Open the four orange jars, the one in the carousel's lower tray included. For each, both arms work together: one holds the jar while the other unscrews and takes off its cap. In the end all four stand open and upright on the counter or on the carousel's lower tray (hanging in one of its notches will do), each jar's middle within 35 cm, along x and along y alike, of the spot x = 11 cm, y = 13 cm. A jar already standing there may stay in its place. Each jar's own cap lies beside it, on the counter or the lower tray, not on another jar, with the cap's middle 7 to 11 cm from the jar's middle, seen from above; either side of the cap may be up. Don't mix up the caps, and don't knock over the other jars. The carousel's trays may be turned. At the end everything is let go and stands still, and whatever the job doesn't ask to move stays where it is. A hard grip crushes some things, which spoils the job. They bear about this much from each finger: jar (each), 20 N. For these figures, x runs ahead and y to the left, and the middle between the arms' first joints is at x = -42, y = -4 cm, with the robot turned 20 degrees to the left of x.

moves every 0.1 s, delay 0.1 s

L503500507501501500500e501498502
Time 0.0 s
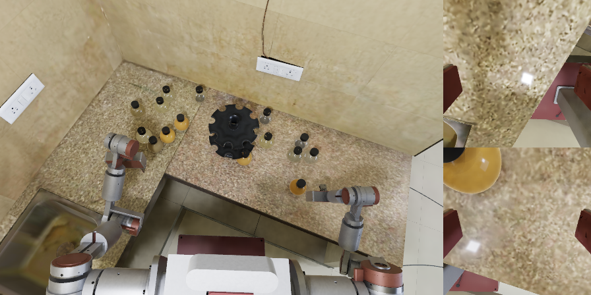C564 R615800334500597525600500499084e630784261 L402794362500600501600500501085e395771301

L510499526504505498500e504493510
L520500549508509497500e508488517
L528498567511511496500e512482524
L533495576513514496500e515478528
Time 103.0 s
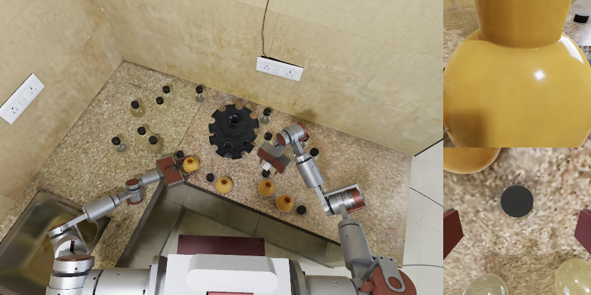C564 R563805373500600500425500566083e612756314 L468813380584531545548499412079e353763286

L498501502
L499500502
L499500502
L498500501
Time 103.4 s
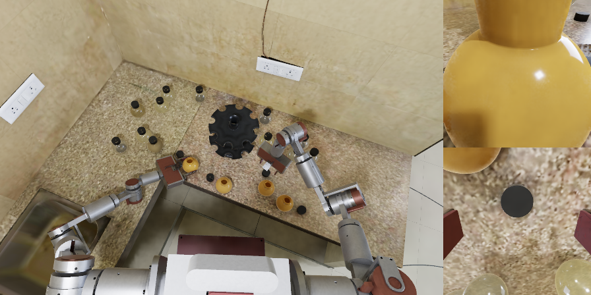C564 R563805373500600500425500566083e612756314 L467814380584531545548499412079e353764286

L498500501
L498500502
L498500502
L499500502
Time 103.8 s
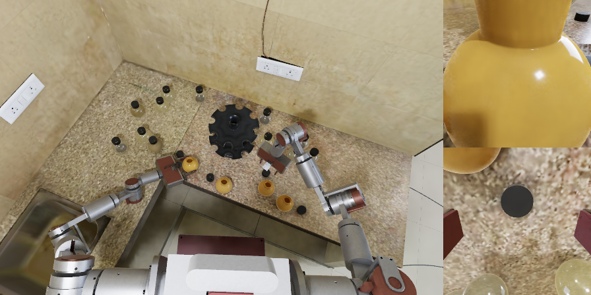C564 R563805373500600500425500566083e612756314 L467814380584531545548499412079e353763286

L499500502
L499499502
L499500501e502504496
Le502504496
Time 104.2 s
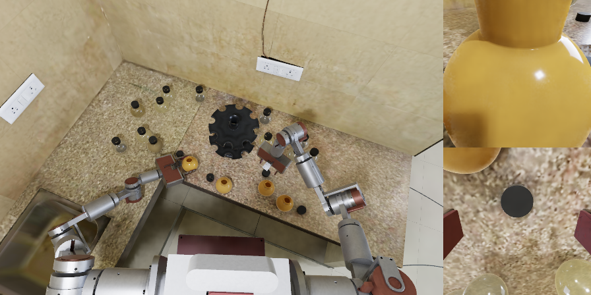C564 R563805373500600500425500566083e612756314 L466813382584531545548499412079e353763286

hold
hold
L500502499
L500505500
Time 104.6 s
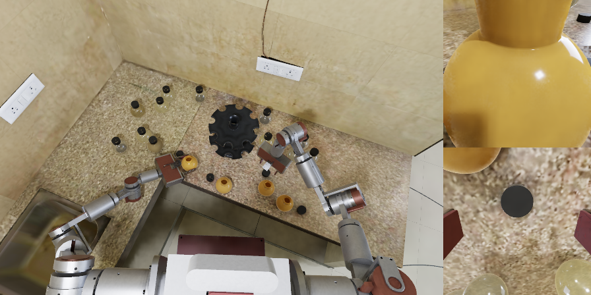C564 R563805373500600500425500566083e612756314 L466813382584531545548499412079e354764286

L500507500
L500507500
L500504499500500500514
L500501499500500500505
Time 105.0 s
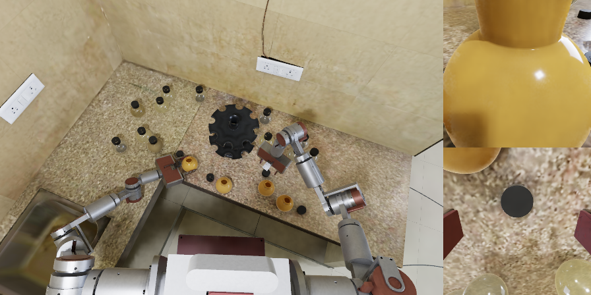C564 R563805373500600500425500566083e612756314 L466816381584531545548499412082e355765285

hold
hold
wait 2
L489492494
L478483488
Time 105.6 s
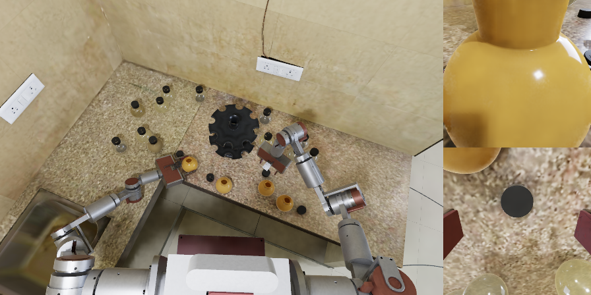C564 R563805373500600500425500566083e612756314 L465815380584531545548499412084e352764284

L473481486
L474481485
L484490491
L495499497
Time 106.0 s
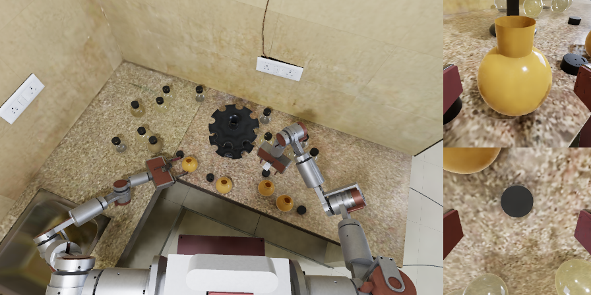C564 R563805373500600500425500566083e612756314 L455807375584530545548499412084e344759280

hold
hold
hold
hold
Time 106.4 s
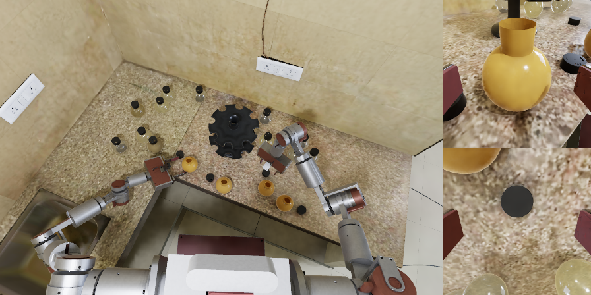C564 R563805373500600500425500566083e612756314 L455807375584530545548499412084e343758279

hold
hold
hold
hold
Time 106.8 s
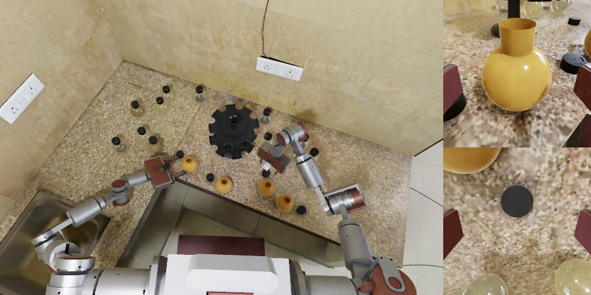C564 R563805373500600500425500566083e612756314 L455807375584530545548499412084e343758279

hold
hold
hold
hold
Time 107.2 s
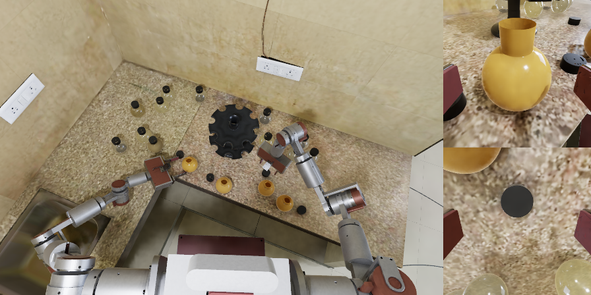C564 R563805373500600500425500566083e612756314 L455807375584530545548499412084e343759279

done
